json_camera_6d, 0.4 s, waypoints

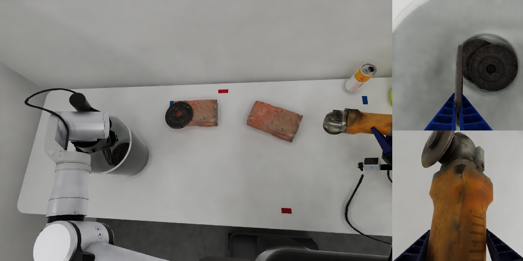R 525 -17 671, -66 -74 8, -60 47 -64, 65. L -328 61 806, -20 22 96, 92 -29 26, 6. Camera 924, -16 -31 -94
{"right": {"position": [0.525, -0.017, 0.671], "rotation": [-0.442, 0.474, 0.762, -0.603, 0.471, -0.643], "gripper": 0.065}, "left": {"position": [-0.328, 0.061, 0.806], "rotation": [-0.330, -0.933, 0.147, 0.923, -0.286, 0.257], "gripper": 0.006}}

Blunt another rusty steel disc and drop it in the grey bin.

{"right": {"position": [0.526, -0.019, 0.663], "rotation": [-0.464, 0.457, 0.759, -0.596, 0.474, -0.649], "gripper": 0.023}, "left": {"position": [-0.331, 0.080, 0.850], "rotation": [-0.364, -0.918, 0.155, 0.913, -0.318, 0.257], "gripper": 0.038}}
